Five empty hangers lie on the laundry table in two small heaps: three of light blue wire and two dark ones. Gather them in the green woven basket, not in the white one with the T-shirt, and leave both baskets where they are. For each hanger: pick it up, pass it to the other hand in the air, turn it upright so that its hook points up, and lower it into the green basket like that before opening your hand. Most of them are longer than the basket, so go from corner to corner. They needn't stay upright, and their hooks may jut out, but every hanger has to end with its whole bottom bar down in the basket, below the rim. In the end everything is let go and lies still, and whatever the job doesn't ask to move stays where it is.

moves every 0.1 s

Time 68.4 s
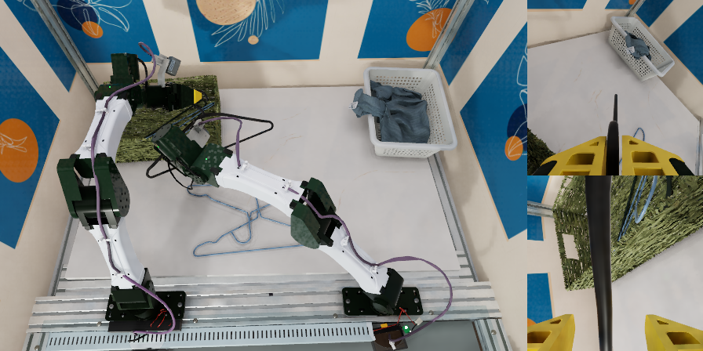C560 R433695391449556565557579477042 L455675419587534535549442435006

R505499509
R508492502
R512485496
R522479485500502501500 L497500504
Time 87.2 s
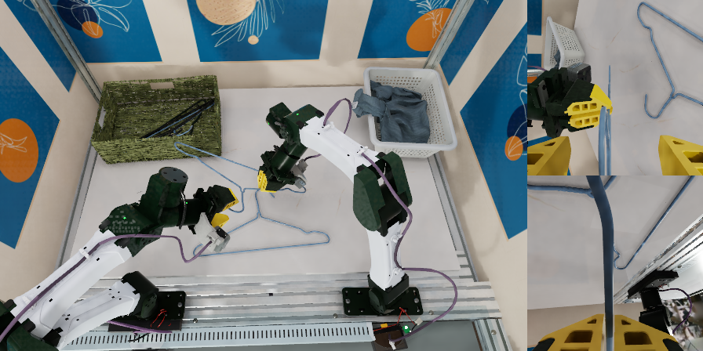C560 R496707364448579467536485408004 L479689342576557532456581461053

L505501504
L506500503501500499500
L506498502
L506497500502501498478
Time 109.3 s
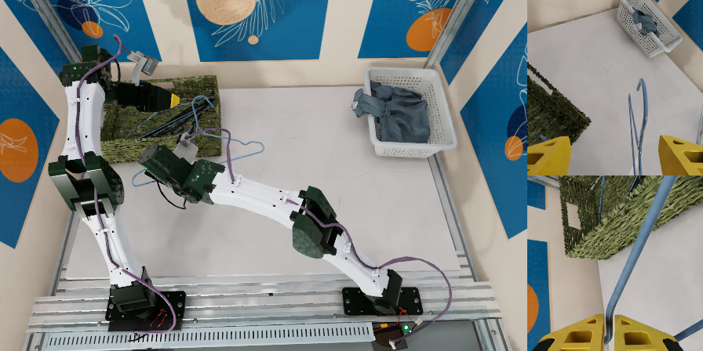C560 R428693377445556562563576486004 L440671412583546530553447434053

L528495491
L531498494501501501500
L523503500
L515509508
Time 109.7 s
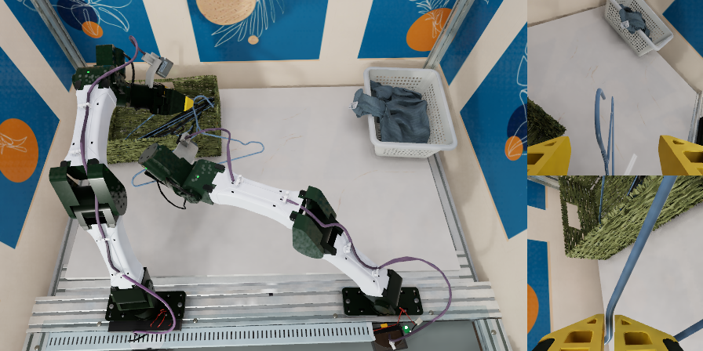C560 R428693377445556562563576486004 L450669408584546527551447432053

L510513512500498501500
L509513512
L509510511
L508510510500499501500
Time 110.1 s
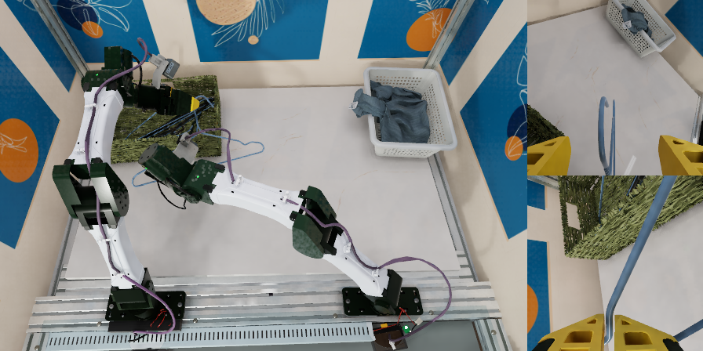C560 R429693377446557562563576486004 L453671410584546528551447433053

L507509509
L507511508499499500500
L507514507
L505513506
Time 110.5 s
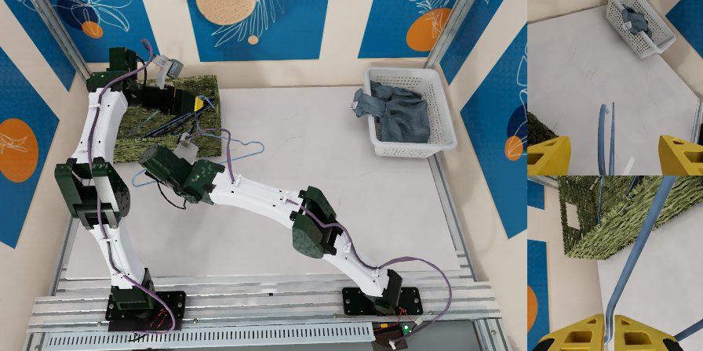C560 R429693377446557562563576486004 L455673410584546527551445434053

L503510505499500500478
L501506505500500500478
L500506504500500501474
L501506505500500501486
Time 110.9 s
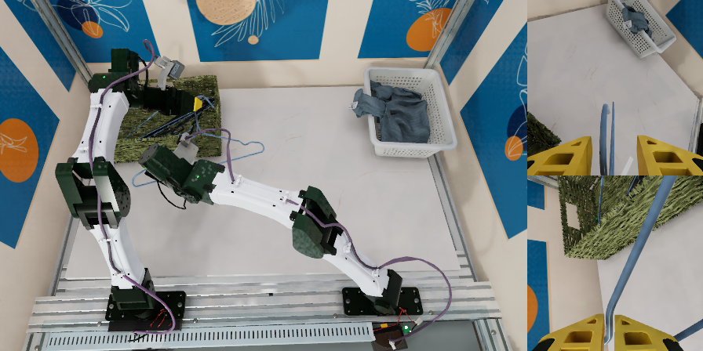C560 R429693377446557562563576486004 L455673410585546527551445434025

L501506504500500501493
L500506505
L500506505
L501505504
L500505504500500500481
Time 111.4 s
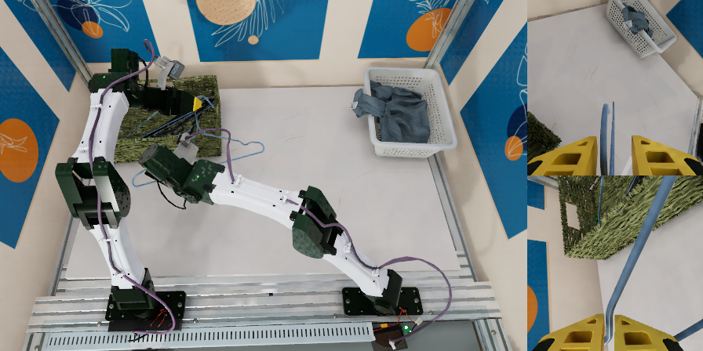C560 R429693377446557562563576486004 L455674411584547527552445434012

L501505504500500500481
L501504502499500499495
L501504502
L501504502
L501504502
L501503501
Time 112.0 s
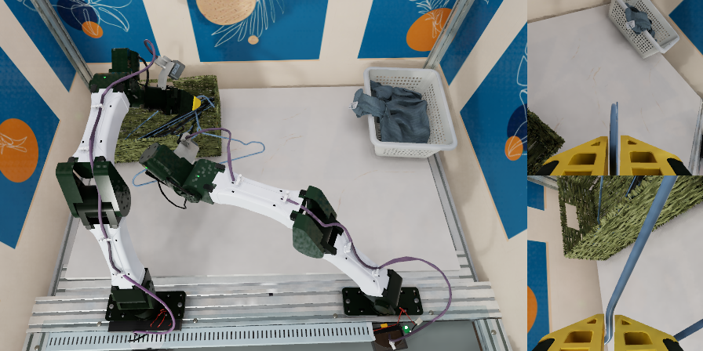C560 R429693377446557562564576486004 L455674411584547528552446434004

L501503501
R498500499 L500502500
R498500499
R498499499
R498499499
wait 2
R499499500
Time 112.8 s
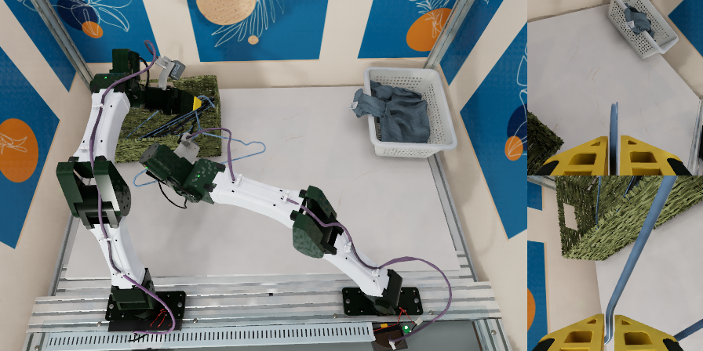C560 R429694377446557562564575486004 L455674411584546528552445435004

R499499501
R499498501
R499498501
R498498501
R499498501
R499498501
R499498501
R498498500
R499498501
R499498501
R499499501
R499498500
R499499501
R499499501
R499499501
R499498500
R499498501501501501539
R499499501501501501539
R500500500500500500525
R502505498 L501495499
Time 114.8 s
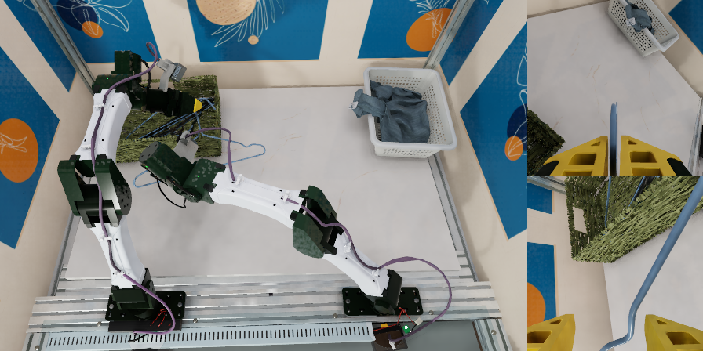C560 R428691378445554563561578487042 L455677412584547526551444435004

R503507498498500497500 L500493499
R503507498498500497500 L500493499
R508503491498500497500 L500493499
R513499484498500497500 L500493499
R520495475498500497500 L496490505503500500496
R522486468 L491486510505499501496
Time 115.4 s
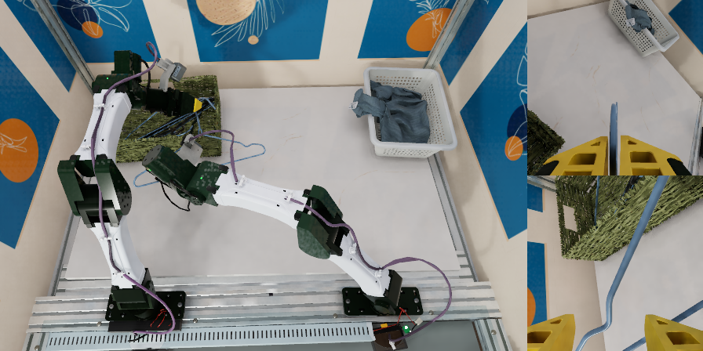C560 R432693375447557562564575486042 L455675412584546527551445434004

R516482472 L492473506509499501496
R509484479 L492466499511499502496
R505493488 L493468493510499502496
R504503494500501500539 L492456490514499503496
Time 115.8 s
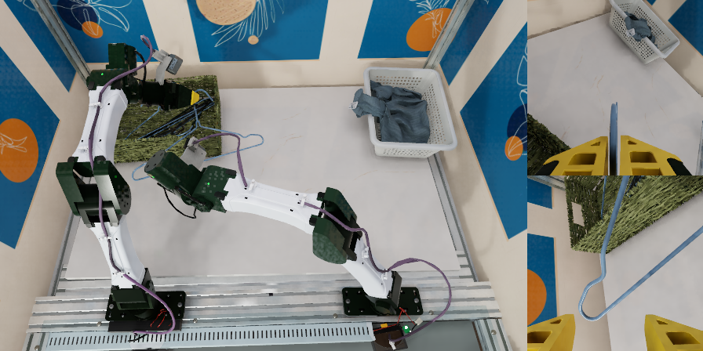C560 R435687369446556563563576487051 L454670414584545531552450431004

R503506496499501500539 L491443488518499504496
R501503496500501500519 L489434487521498505496
R500499496 L490447488517498505496
R500499496 L487453490517498506496
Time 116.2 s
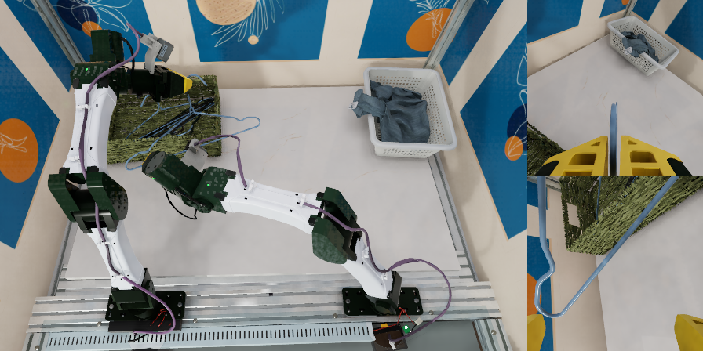C560 R436688369447557563564576486080 L453656412583541538553462424004

R500499495 L484456494518497507496
R500500495 L483462496517497506496
R500499497 L478463501520496508496
R501498499 L475463505523496509496
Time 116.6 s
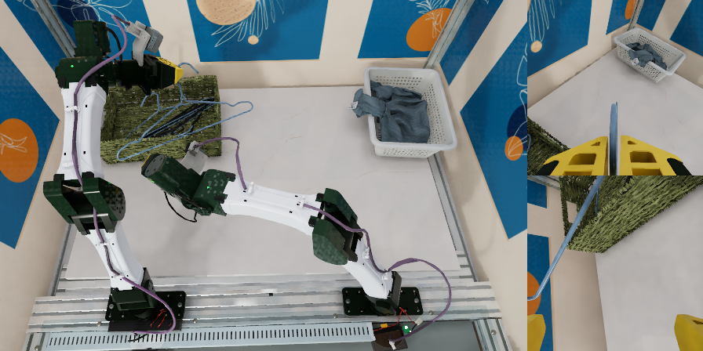C560 R436688368447557563564576486080 L448646412581537545555478419004

R501497501 L470464512527496511496
R501498501 L466470518529496511496
L467481523528497512496
L469488526527498513496
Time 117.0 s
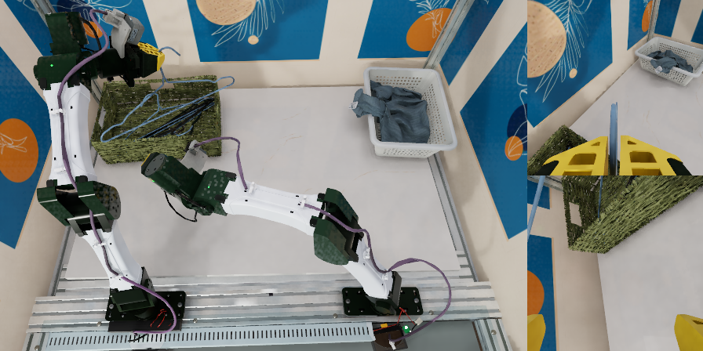C560 R436687368446556563563576486080 L439637415577531556558502419004

L477491525526499514496
L483493524525500515496
L483499526523500514496
L479505530521499514496
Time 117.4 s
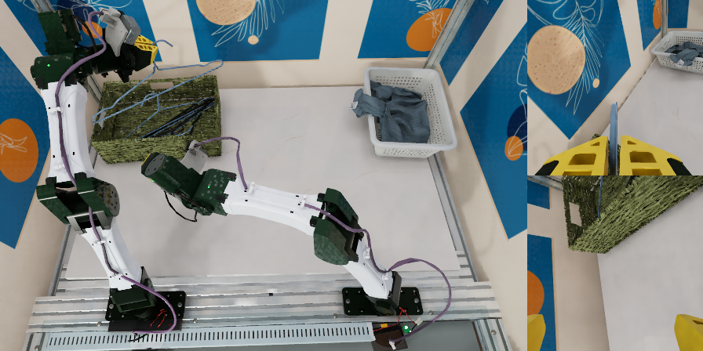C560 R436687368446556563563576486080 L435636420575527560555524420004

L474515535516498511496
L472523537511497508496
L473527535506497504496
L475527532503498502496
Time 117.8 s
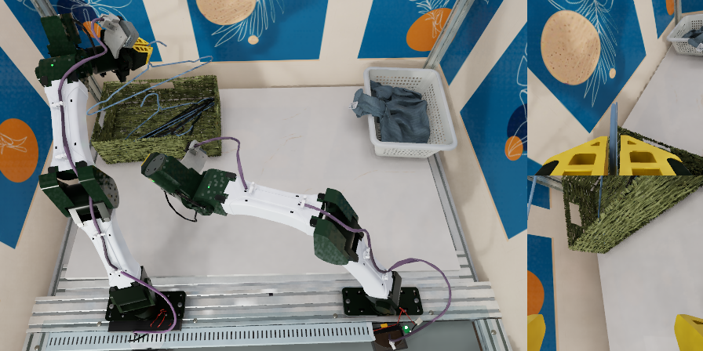C560 R436687368446556563563576486080 L428645429573528563555531422004

L478527527500499499496
L482526523499499497496
L486520517499500497496
L489515513499500497496
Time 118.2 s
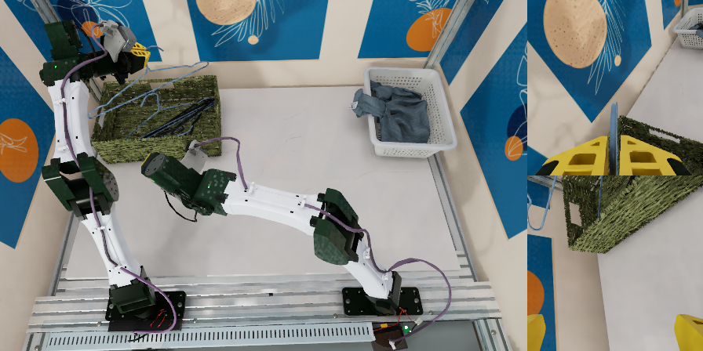C560 R436687368446556563563576486080 L424653435573528562556528422004

L491516512498500496496
L491516512497499496496
L491514510498499497496
L491515510497499497496
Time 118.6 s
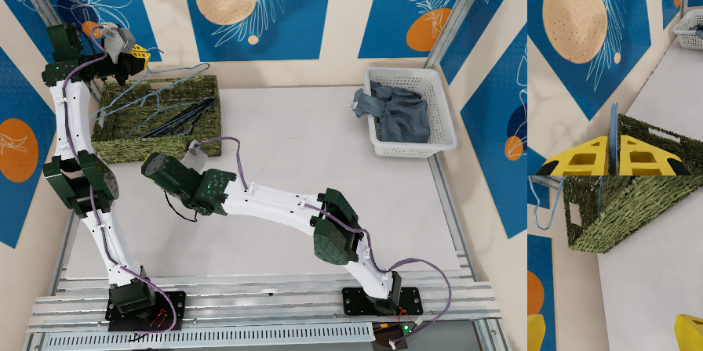C560 R436687368446556563563576486080 L423656436574528562556525421004

L492516509497499497496
L492517509496499497496
L492516509497499497496
L492516509497499497496
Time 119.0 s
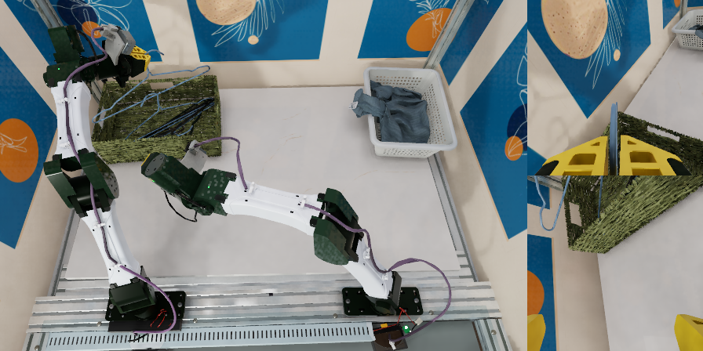C560 R436687368446556563563576486080 L422658437574528561557522421004

L492515508497499497496
L493513507497499497496
L494512506497499498496
L494512506
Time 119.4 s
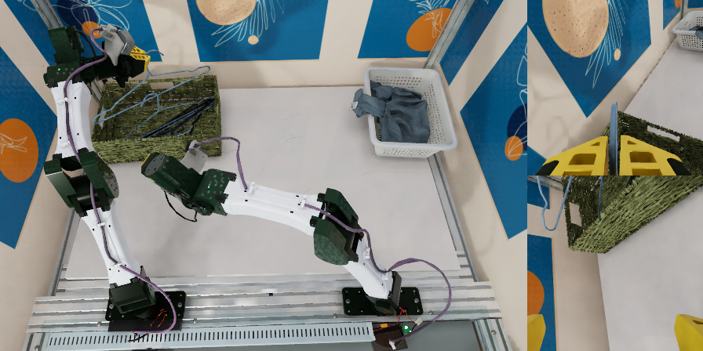C560 R436687368446556563563576486080 L422659438574527561557521421004

L494512506
L494511506
L495508505
L497503503
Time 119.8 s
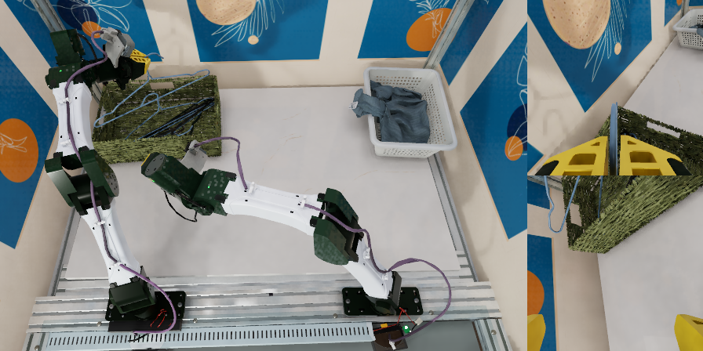C560 R436687368446556563563576486080 L420663439574528560558518420004

L499497501
L500495500
L500495500
L500496500
L501496500
L500496500
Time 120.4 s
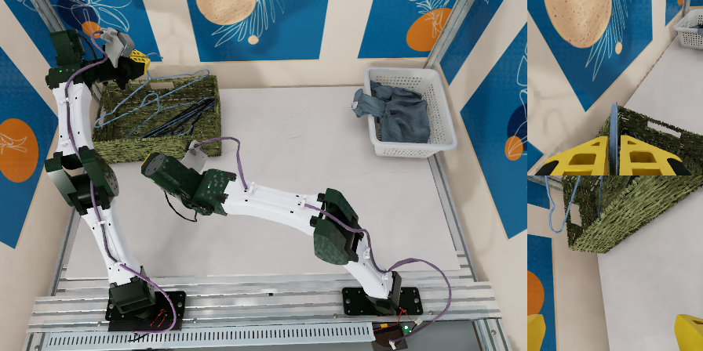C560 R436687368446556563563576486080 L420663440574528561558518421004

L500496499
L500497499
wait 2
L496505503499500498496
L491510507498500496496
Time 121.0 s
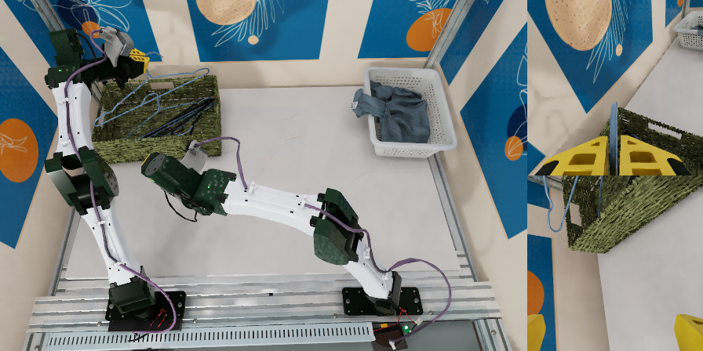C560 R436687368446556563563576486080 L420662440575527561558518421004

L488514509497499494496
L488518511495499494496
L491524510493499494496
L493529510492500494496
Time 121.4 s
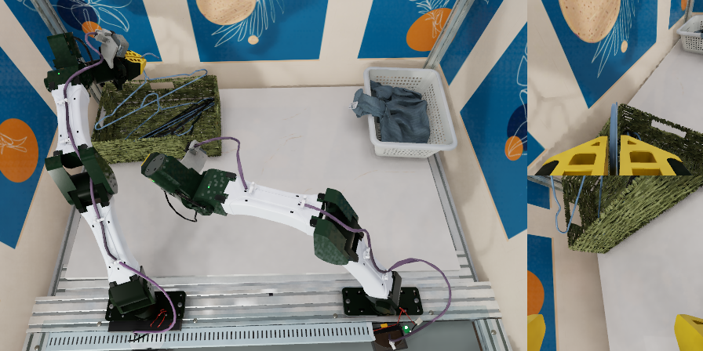C560 R436687368446556563563576486080 L416667443575526561560512421004

L494533509492500494496
L493534509492500494496
L492535509492500494496
L493538509492500494496
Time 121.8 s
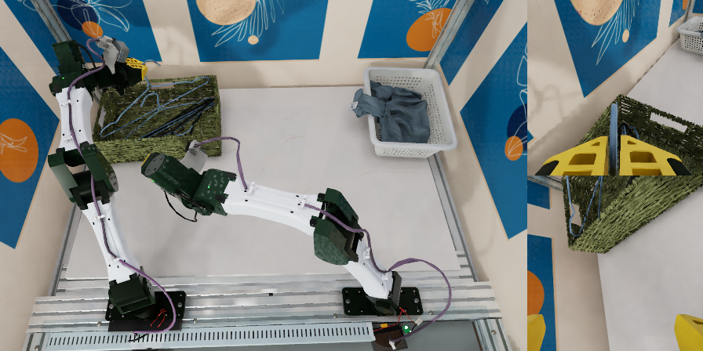C560 R436687368446556563563576486080 L414675445576526559560504420004

L495532507493500495496
L497527506494500496496
L499524504495500497496
L499524504495500497496
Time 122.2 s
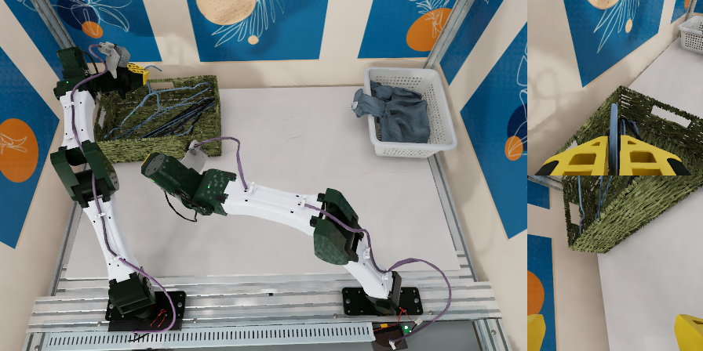C560 R436687368446556563563576486080 L413681447577526558561499420004

L499525503495500498496
L499526503495500498496
L499523502496500498496
L499523502495500498496
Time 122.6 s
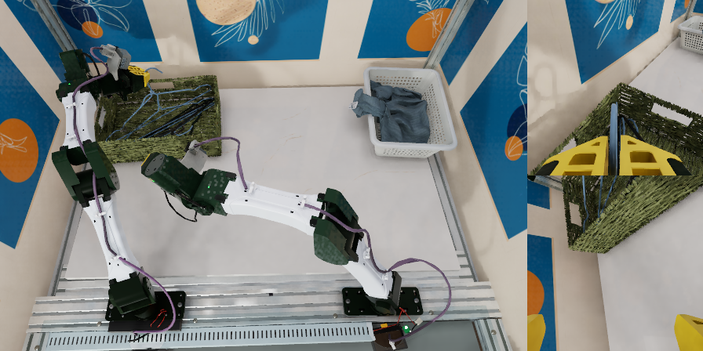C560 R436687368446556563563576486080 L413684448578525558560497420004

L499523502495500499496
L499524501495500499496
L499520501495500499496
L500515500496499499496
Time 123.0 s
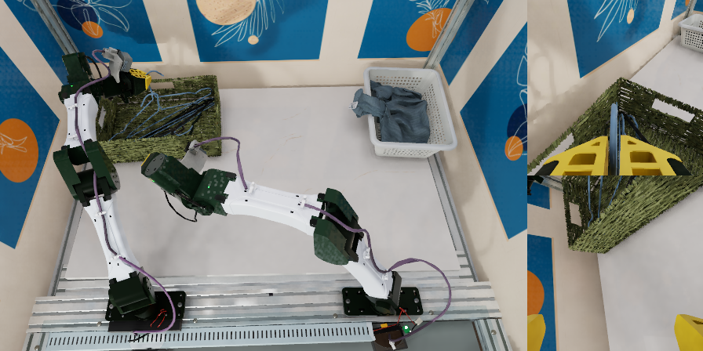C560 R436687368446556563563576486080 L413687448578526557560495420004

L500512500497499499496
L500510499497499500496
L501508498497499500496
L501507498497499500496
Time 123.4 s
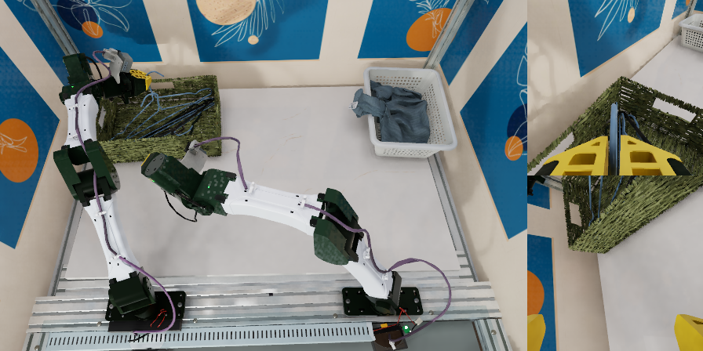C560 R436687368446556563563576486080 L412688448578526557560495420004

L501507498497499500496
L501507498497499500496
L501507498497499500496
L501507498497499500496
L501505498
L500500499
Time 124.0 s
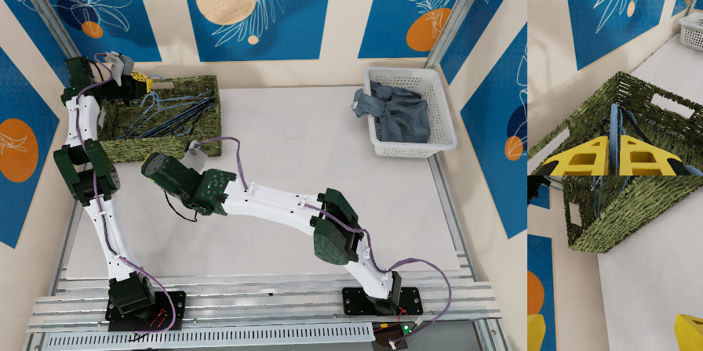C560 R436687368446556563563576486080 L413691448578527557560492421004

L500497500
L500495500
L500495500
L500495499
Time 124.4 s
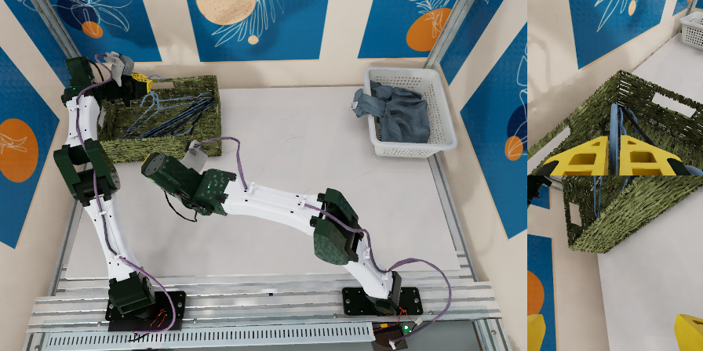C560 R436687368446556563563576486080 L412691448578527557561492421004

L500495499
L501495499
L501495499
L501494499
L501495499
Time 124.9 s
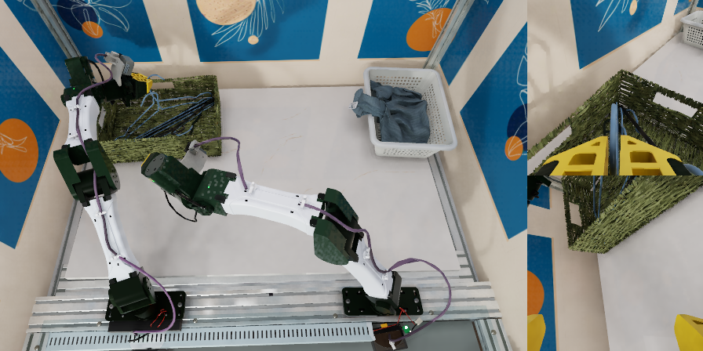C560 R436687368446556563563576486080 L412691448577528557561493421004

L501496499
L501497499
hold
hold
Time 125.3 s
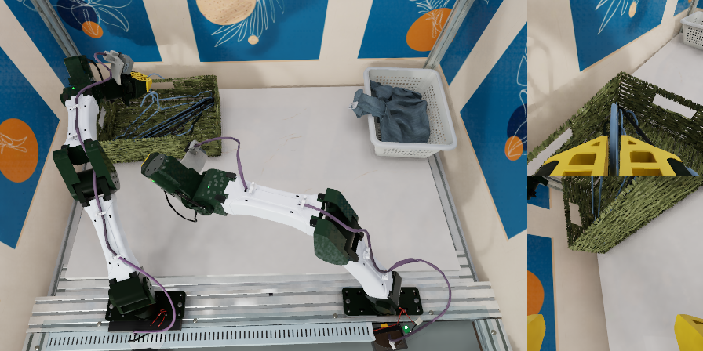C560 R436687368446556563563576486080 L412690448577527557561493421004

hold
hold
hold
hold
L500500500500501500516
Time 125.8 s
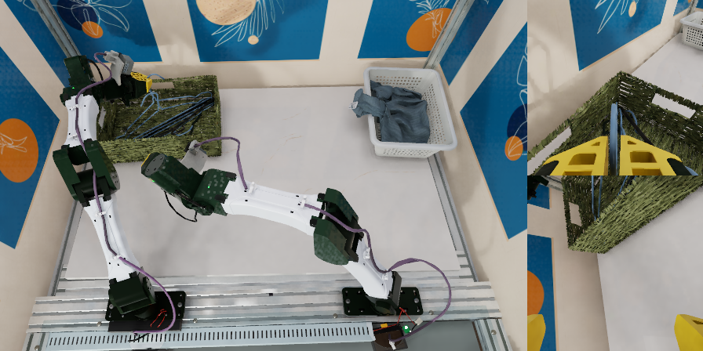C560 R436687368446556563563576486080 L412690448577528557561492421005

L500500500500501500516
L500500501501501500513
L500503501
L500506501
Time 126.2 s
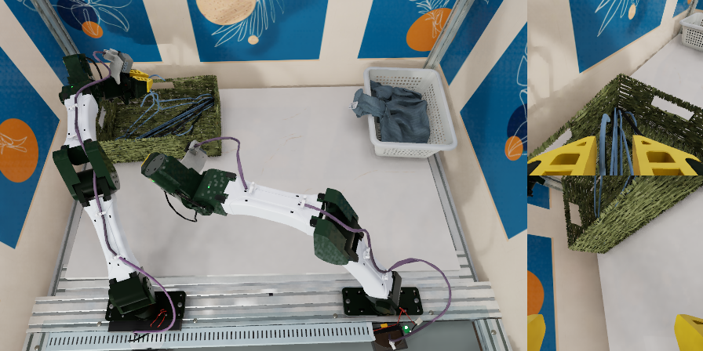C560 R436687368446556563563576486080 L412688448577528557561493421019

L500506501
L500505501
L500505501
L494500496
L488497491501500500500
L480487484503500500500
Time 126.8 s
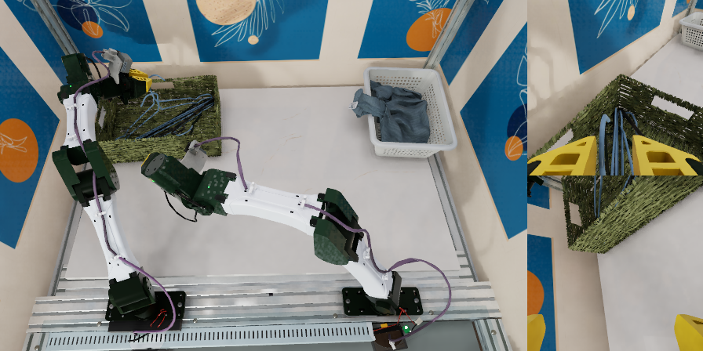C560 R436687368446556563563576486080 L412688448577527557561494421019

L472478477504500500500
L480462474507501501500
L492445474510501502500
L505437477512502503500
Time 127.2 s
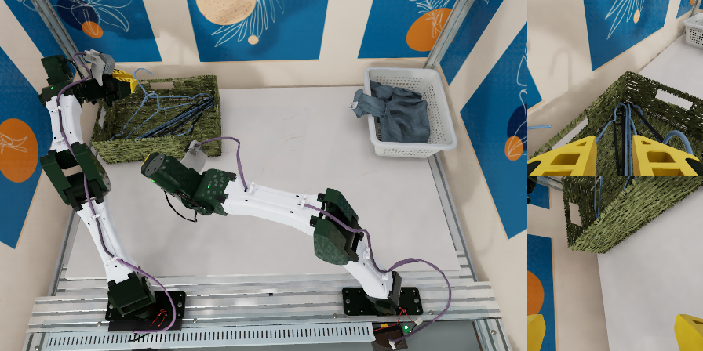C560 R436687368446556563563576486080 L403681442575526561563499422019

L510439480511503503500
L509458485508503502540
L507477490504502501540
L505490493501501500540
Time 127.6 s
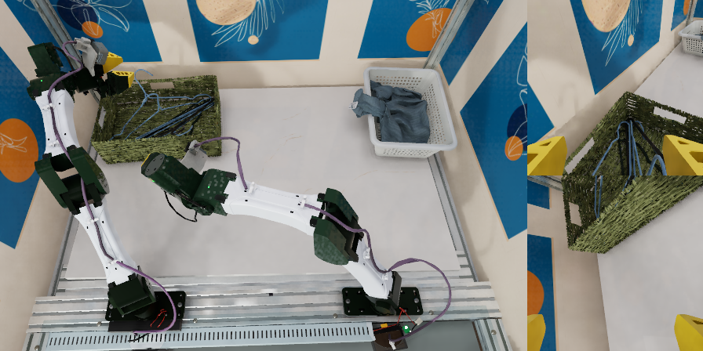C560 R436687368446556563563576486080 L404669439575522562562508422063

L505491493500501500521
L505491493500501500511
L505490493
L504489494
